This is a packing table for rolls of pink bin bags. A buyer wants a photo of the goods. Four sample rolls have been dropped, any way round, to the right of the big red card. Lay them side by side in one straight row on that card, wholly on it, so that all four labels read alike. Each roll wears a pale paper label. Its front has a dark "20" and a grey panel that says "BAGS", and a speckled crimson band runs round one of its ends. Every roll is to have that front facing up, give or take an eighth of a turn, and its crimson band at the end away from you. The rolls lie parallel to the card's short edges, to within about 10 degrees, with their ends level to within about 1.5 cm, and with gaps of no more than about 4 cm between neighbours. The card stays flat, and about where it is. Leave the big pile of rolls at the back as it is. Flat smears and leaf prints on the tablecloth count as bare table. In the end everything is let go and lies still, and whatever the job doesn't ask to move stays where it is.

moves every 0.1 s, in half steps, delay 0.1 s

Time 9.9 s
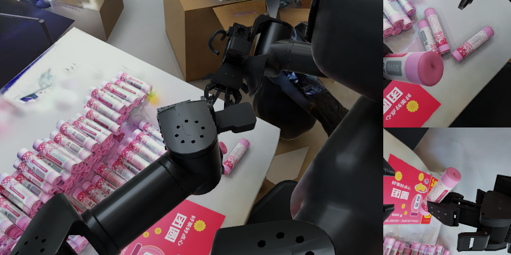C558 R516693373478545414403479514031e605657391 L503694346498599511517511402018e463627276

R497554494569456508500e467464549 L462572464497554559490
R501556493571454506500 L456578470497552559490
R499554490569454505500 L454580473497552559490
R496552487568454506500 L456570478497544548490
R496552484568454506500e467488510 L462558481495536538490e518518527
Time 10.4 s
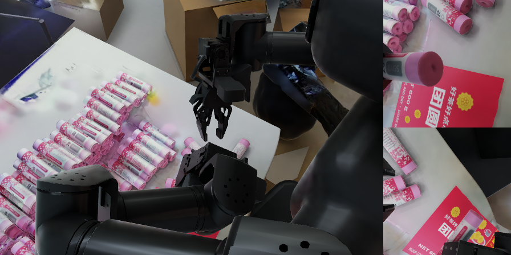C558 R516708373501589455408484465031e597652398 L495712340457588521467507406017e464622289

R500546483558460505500e472488508 L475534491498520524490e510518507
R502540484551462503500 L489520491498508510490
R502528487533476502500 L499506499
R503514486514486500500
R506506494504494499500
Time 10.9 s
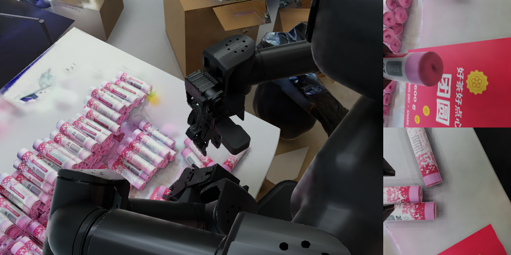C558 R515717371505600492419500441031e591651397 L491716339450583525458502409017e466624291

R504502496e498492510
R504502496e498492510
R504502499
R506502497
R504502499
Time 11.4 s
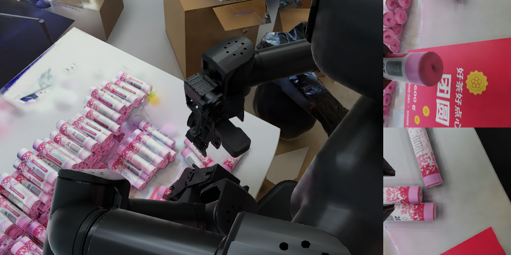C558 R515717371506600494420501439031e590650398 L491716339450583525458502409017e466624291

R504502499
hold
hold
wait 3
R500508500501498501500
R499516501
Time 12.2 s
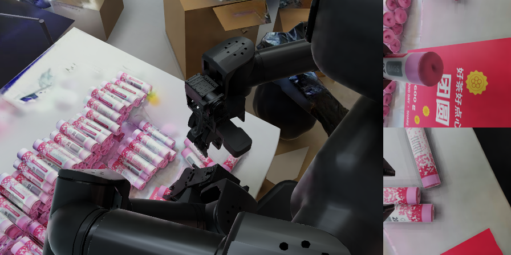C558 R515717371505600493421500439031e590650398 L491716339450583525458502409017e466624291

R500530500500498500500
R500540500
R501544499
R503544497e489500497
R504538496e490500496
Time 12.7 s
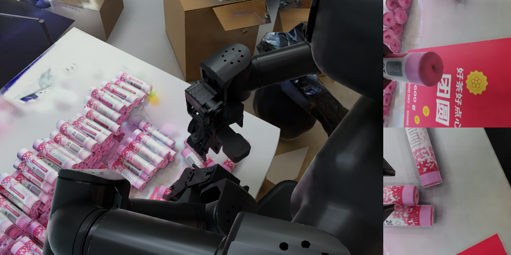C558 R515725371505600493421499438031e589651397 L491716339450583525458502409017e466624291

R503530500
R500518500
R501512499
R503508500
R501504499
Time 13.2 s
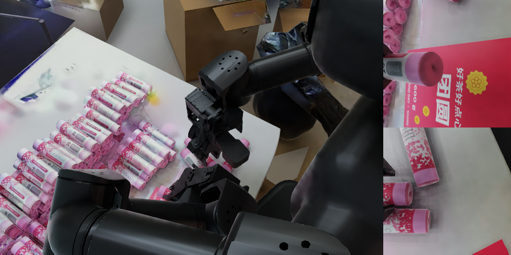C558 R515730371505600493421500438031e588651397 L491716339450583525458502409017e466624291

hold
hold
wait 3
R500500497
R497500497
R496500496
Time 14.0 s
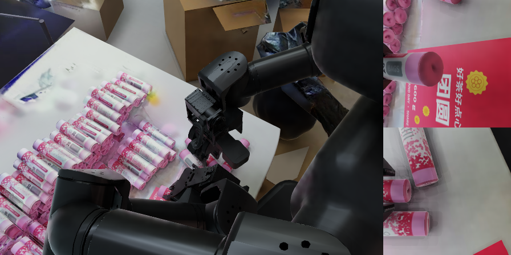C558 R515730370505600493421500438031e588651396 L491716339450583525458502409017e466624291

R494498497
R499498501
R504498507
R507498510
R510498510
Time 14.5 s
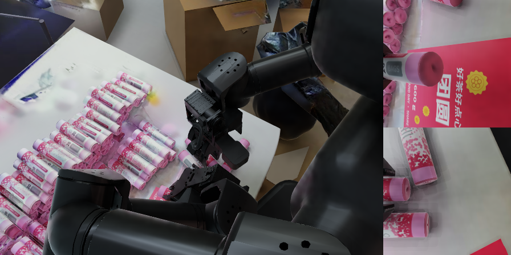C558 R515730370505600494422500438031e588651396 L491716339450583525458502409017e466624291

R504500504
R497502500
R494502497
R493502496
R496502499
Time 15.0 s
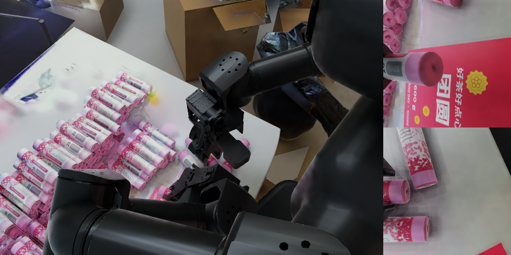C558 R516731370506600493422500438031e588651396 L491716339450583525458502409017e466624291

hold
hold
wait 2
R499506501 L499510501
R499512501 L499520504500502500490
R500514500 L496542507
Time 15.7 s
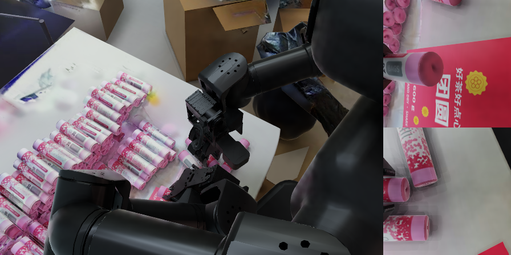C558 R515732371505600493421500438031e588651396 L491718339450583526457502410017e467626291

R499512499 L493558510500504500490
R499506499500498500470 L490558507
R500502500500498500470 L487550504e511534480
R503502503500500500481 L491532506e507526482
R503504503501500499482 L493518501
